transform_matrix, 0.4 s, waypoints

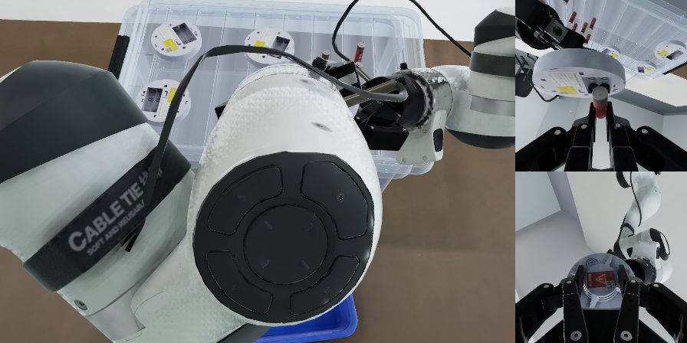R 340 -28 454, -52 73 44, -77 -62 12, 45. L 334 9 516, 77 0 -64, -23 93 -28, 13. Camera 1 13 910, 50 4 -87, 7 -100 -1
right matrix: -0.364 -0.775 -0.517 0.340 0.281 -0.621 0.732 -0.028 -0.888 0.121 0.443 0.454; gripper: 0.045
left matrix: -0.598 -0.231 0.768 0.334 -0.361 0.933 0.000 0.009 -0.716 -0.277 -0.641 0.516; gripper: 0.013

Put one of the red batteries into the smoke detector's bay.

right gripper: 0.005
left matrix: -0.593 -0.233 0.771 0.331 -0.360 0.933 0.004 0.012 -0.720 -0.275 -0.637 0.516; gripper: 0.000
